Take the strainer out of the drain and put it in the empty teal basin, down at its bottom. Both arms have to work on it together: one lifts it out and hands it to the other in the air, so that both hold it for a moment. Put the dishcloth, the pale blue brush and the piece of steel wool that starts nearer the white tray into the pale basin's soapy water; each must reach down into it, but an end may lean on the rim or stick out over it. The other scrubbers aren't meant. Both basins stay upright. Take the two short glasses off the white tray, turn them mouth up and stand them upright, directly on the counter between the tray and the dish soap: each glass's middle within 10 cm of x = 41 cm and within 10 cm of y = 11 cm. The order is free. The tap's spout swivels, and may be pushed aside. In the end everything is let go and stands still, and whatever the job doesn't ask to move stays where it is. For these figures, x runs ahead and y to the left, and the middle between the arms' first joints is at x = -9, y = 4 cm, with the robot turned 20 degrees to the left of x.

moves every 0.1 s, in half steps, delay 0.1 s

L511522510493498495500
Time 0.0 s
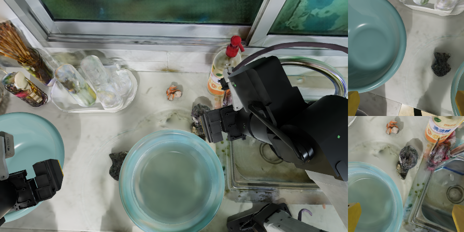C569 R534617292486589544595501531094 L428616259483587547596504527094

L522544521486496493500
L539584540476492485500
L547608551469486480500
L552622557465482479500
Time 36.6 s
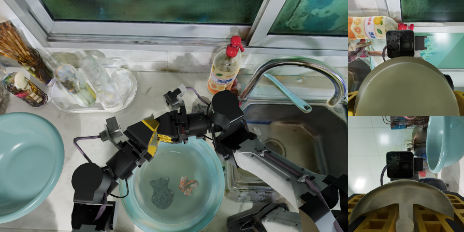C569 R486629286401500483501600497013 L492630289565502576502400501084

hold
hold
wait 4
R500496500500498500514
R500498500500498500509
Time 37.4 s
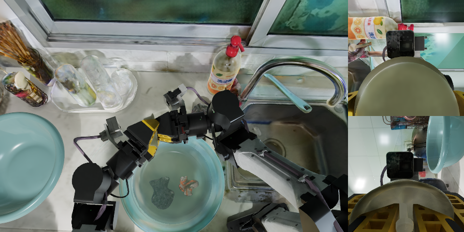C569 R487629286401500483501600497015 L492630289565502576502400501084

hold
R499498497 L501510498
L501510498
L501510498
R521498506 L478510490
R545498512 L457510484
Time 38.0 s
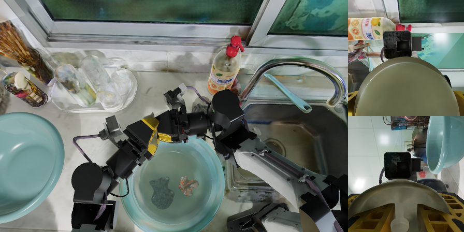C569 R487629287401500483501600497022 L492629289565501576502400500084

R568504524500506500512 L422516480490500516500
R583512536498518499512 L396520477483498530500
R580526544498538499537 L380506480487498547500
R569550540492550497531 L381462487504504559500
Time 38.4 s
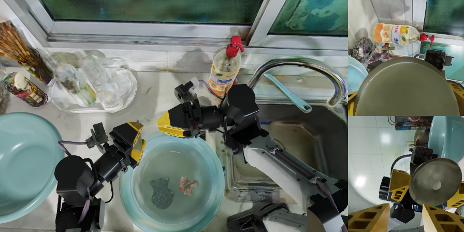C569 R495625290401499485498600501041 L479640287561523576509403523084

R555562541487554495535 L379446493514510567500
R547560551487558495521 L375454498516512574500
R542550549489550496519 L368474501509512576500
R535548545491544497510 L361490503504510576500
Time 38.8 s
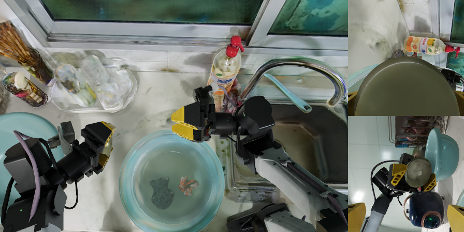C569 R502629292400498503498600502086 L460639285552549570534413536084

R528542535491534497505 L349500501501506579500
R522540527489526496500 L342508496495504579500
R522536523489522496500 L333518484489500577500
R521538518489518496500 L327524478485498576500
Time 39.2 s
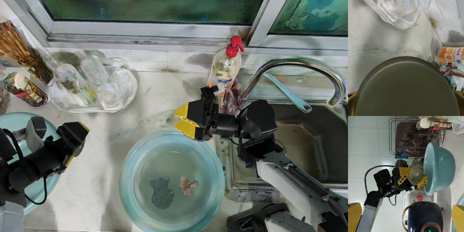C569 R504630295401498511498600502093 L441641284537567564559430540084

R519538518489518496500 L325532467482496572500
R520540516489516496500 L328536459480496567500
R514532514491514497500 L332540454478496562500
R509518510494508498500 L334542453478496560500
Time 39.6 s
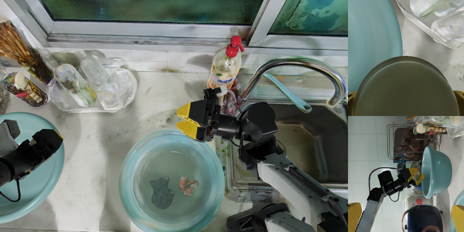C569 R505632296401499516499600500093 L416649281510582556578458547084

R504510506 L351554459483496553500
R501506503 L369566461483494547500
R500506500 L407590464486494533500
R501504498 L437614462484494520500
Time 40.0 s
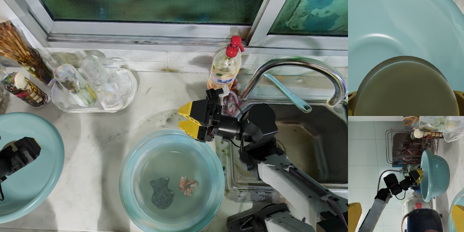C569 R507634298402500520500600498093 L391659277482585549586489550084

R501504498 L458620464486494510500
L467612469490494505500
L474594472492494504500
L480580474495492502500
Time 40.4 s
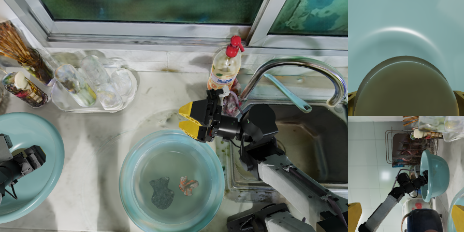C569 R507634298402501520500600498093 L384678276475586544586499550084

L483558477497492501500
L485542477498492499500
L487524478498494499500
L489512479500494500500
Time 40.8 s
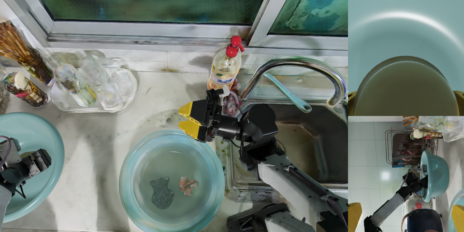C569 R507634298402501520500600498093 L383687275474587542586502551084

L489506479500492500500
L490504480501492498500
L491504478501492498514
L490504480501492498511
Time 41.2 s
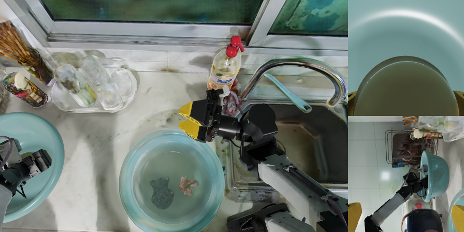C569 R507634298402501520500600498093 L383688275473587542586502550084

L493502485503494499507
L496498492
L499496496
L500494500
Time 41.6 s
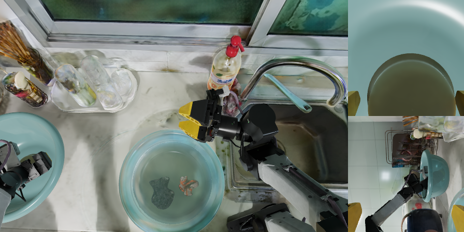C569 R507634298402501520500600498093 L382689273473587541585502552093

L499492502
L501492503
L501492503
L499492502
L499492504
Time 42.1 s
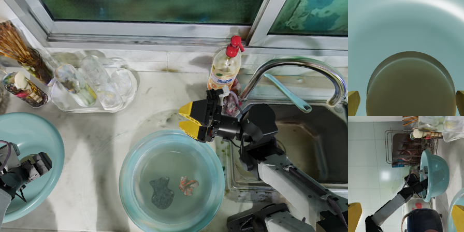C569 R507634298402501520500600497093 L382689272473587540585502553093

L499492504
L499492504
L499494502
L499496502
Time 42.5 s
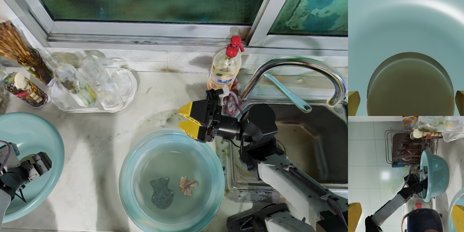C569 R507634298402501520500600497093 L382689272473587541585501553093

hold
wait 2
L508476490
L514452478
L515406488500510500500
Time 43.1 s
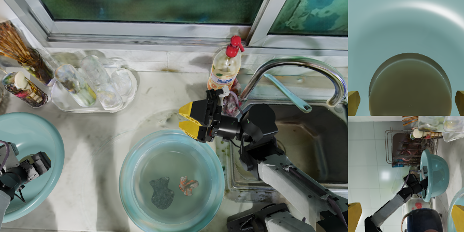C569 R507634298402501520500600497093 L382688273473587542585501553093

L509374505502518501500
L501356545506530506500
L497342573511538510500
L536372596511540510500
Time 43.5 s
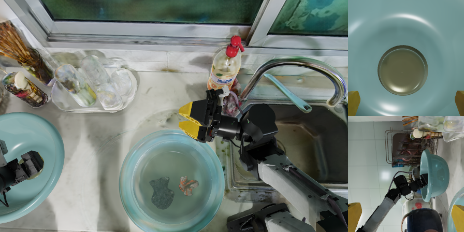C569 R507634298402501520500600497093 L385669271479588542588499548093

L573408611509542510500
L608448618505540504495
L616462614503536503495
L613468611504530501494
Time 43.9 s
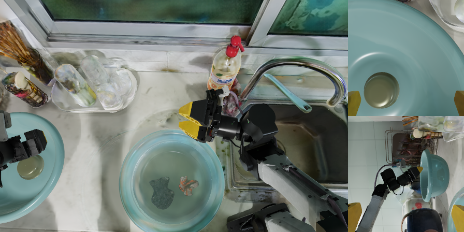C569 R507634298402501520500600497093 L394655285484586549595500531092

L612476608502526501500
L608486607497522501500
L608496607496520501500
L605502604495520502495
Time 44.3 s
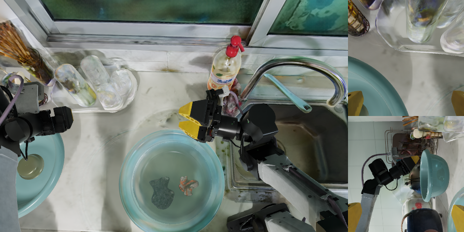C569 R507634298402501520500600497093 L414647303492583555599501512086

L601504602495518502495
L588516591495514502500
L578528584497510503500
L561536567495506502500
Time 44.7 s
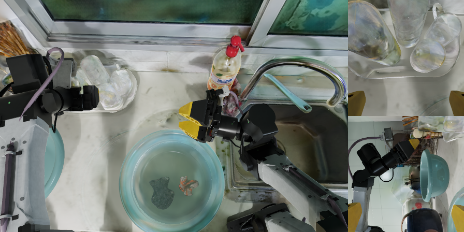C569 R507634298402501520500600497093 L432645319500583556600501499082

L551536559495504502500
L536530547495502502500
L528526535494500504500
L517524523494500504500
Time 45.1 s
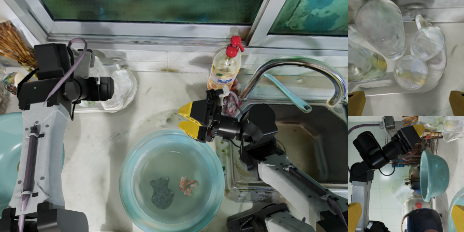C569 R507634298402501520500600497093 L442648328503583556600500495082

L509522516494500504500
L504522512494500504500
L504524512494500504500
L505524510495500502500
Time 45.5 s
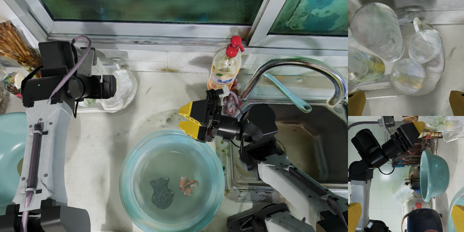C569 R507634298402501520500600497093 L443647330502582557600501495082

L505524510495500502500
L505522508
L504512506
L501502503
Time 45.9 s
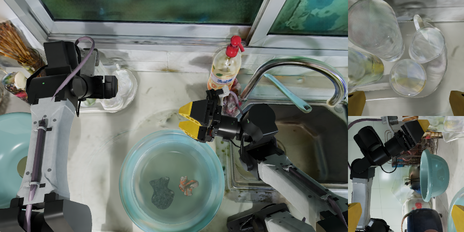C569 R507634298402501520500600497093 L443650330502584555600501495082

L499496502
hold
hold
hold
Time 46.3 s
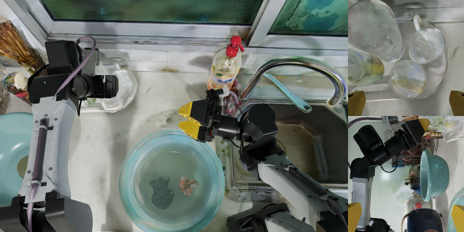C569 R507634298402501520500600497093 L444651331501584555600502495082

hold
L500520506504492499500
L501540515510484502500
L502568511511476500500
L503582499507472498500
L499566491507474498500
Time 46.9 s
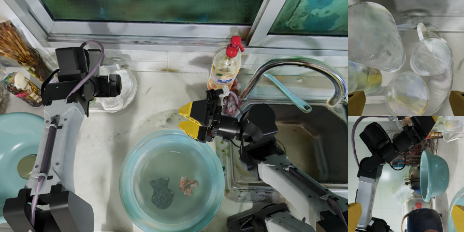C569 R507634298402501520500600497093 L444658336497579561600502502082

L495548485506478500500
L495536483504486501500
L495530485502492501500
L497522486
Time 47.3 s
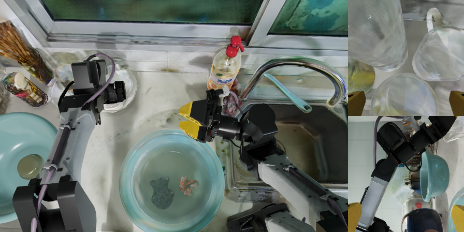C569 R507634298402501520500600497093 L444668336492578562599502511082

L498522487
L498518487
L498512487
L500508489
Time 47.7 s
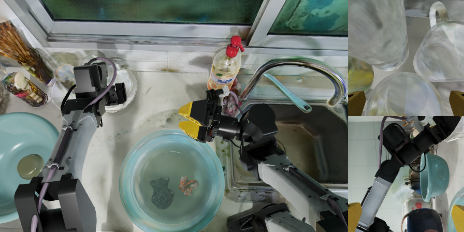C569 R507634298402501520500600497093 L444671336491577563599502512082

L500508487
L498508487499498502495
L500508487499498502495
L500502489500500500490
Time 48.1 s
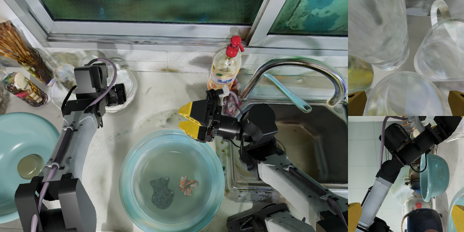C569 R507634298402501520500600497093 L444672335491578562599502512079

L501490498502500501490
L500486500504500501490
L499484502504500501490
L500484500504500501490
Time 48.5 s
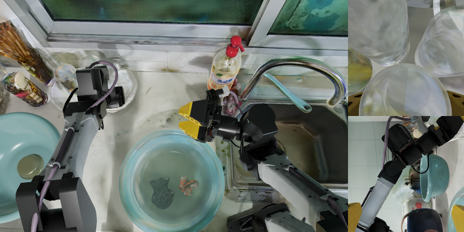C569 R507634298402501520500600497093 L444674334490578561599502513066

L499484502502500501490
L499484502502500501495
L499484504504500499495
L499486504504500499495
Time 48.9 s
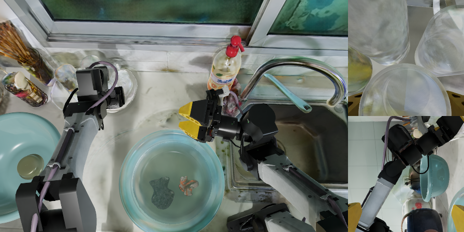C569 R507634298402501520500600497093 L444674334490578561599502513066

L499486502502500501505
L499488502
L499490504
L499492504
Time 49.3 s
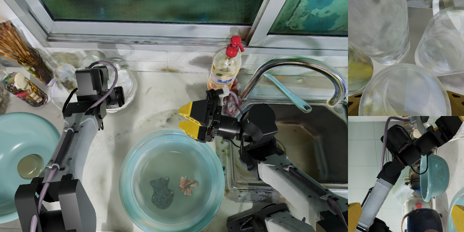C569 R507634298402501520500600497093 L444673334490578561599503513066

L499492504
L501492504
L499492504
L499494504
L498494506
L500494506
L501492504
L499494504
L499496504
L499496502
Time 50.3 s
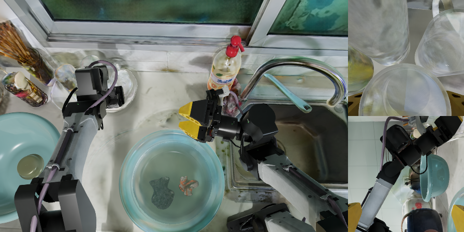C569 R507634298402501520500600497093 L444673334490578562599503513066

L501496503
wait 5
L497484497504500499500
L496468494508500501500
L495450492511500500500
L491444488513500500500
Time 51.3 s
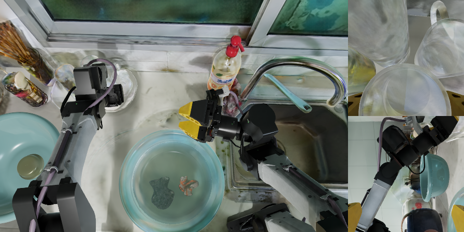C569 R507634298402501520500600497093 L444670334490577563599503513066

L495446485513502500500
L497452484511502500500
L500456483506502500500
L499458485504502499500
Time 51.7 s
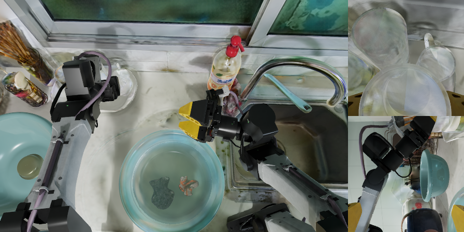C569 R507634298402501520500600497093 L444653334489568572599503513066

L498454487
L498440495
L516426486507502488500
L535420474513504477500
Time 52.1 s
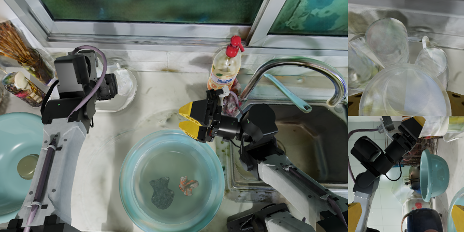C569 R507634298402501520500600497093 L444645331489569571599502513066

L558440446514504456500
L574464431515506442500
L570500419510508431500
L562526416506510425500
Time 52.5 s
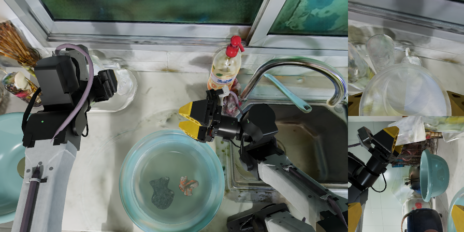C569 R507634298402501520500600497093 L450629323500560580598484512066

L557538419503512422500
L545536416501510422500
L543528416501512422500
L545524416503514420500
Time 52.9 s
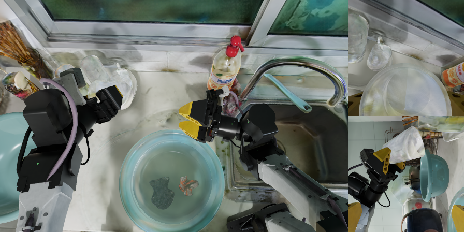C569 R507634298402501520500600497093 L457628312519550585589456506066

L548528426503516420500
L548538432499516419500
L548552449495518420500
L547562459491518418500
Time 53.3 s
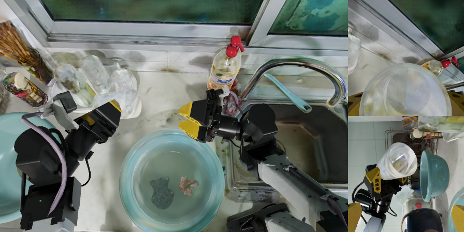C569 R507634298402501520500600497093 L462624301536527589570428494066

L545572476487518419500
L541580485484518420500
L537590498477516428500
L533604503469516433500
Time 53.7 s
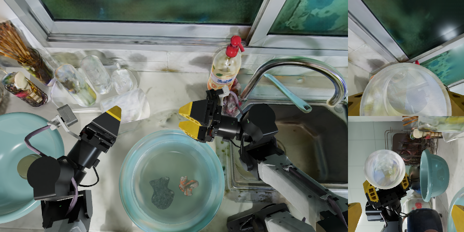C569 R507634298402501520500600497093 L468621297547497588541412475066

L526596503468514448500
L518584502471510458500
L511574500473506473500
L506568500476504483500
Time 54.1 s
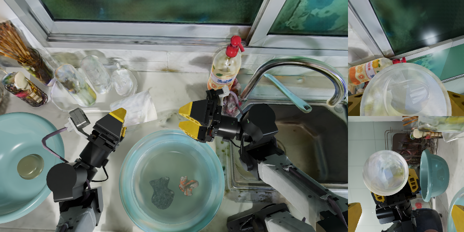C569 R507634298402501520500600497093 L472626298552486584514404475066

L502564501478500490500
L500564500481500493500
L500562500481500493500
L500564500482500496500
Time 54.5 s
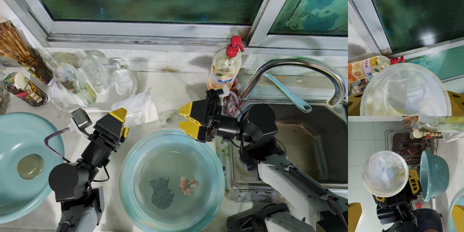C569 R507634298402501520500600497093 L473627298552486584510403477066

L500552500484500496500
L500528500492500497500
L500508500
hold
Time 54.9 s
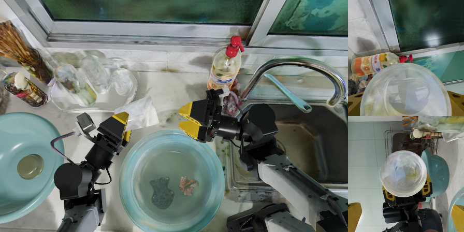C569 R507634298402501520500600497093 L473634298552491585508402484066

hold
hold
hold
hold
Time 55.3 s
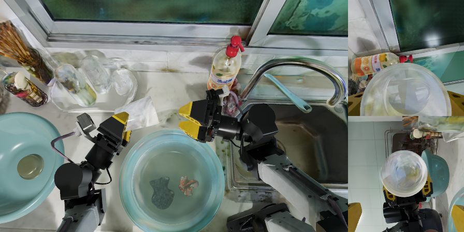C569 R507634298402501520500600497093 L473635298552491585508402485066

R478498503
R458496504
R435492509
R422480516
R423472525508506503500
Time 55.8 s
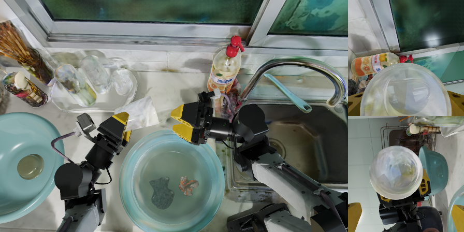C569 R502637296402503517502600495093 L473635298552491585508402485066

R428472527505508504500
R439476529505510504500
R441476528505508504500
R453476525505508504500
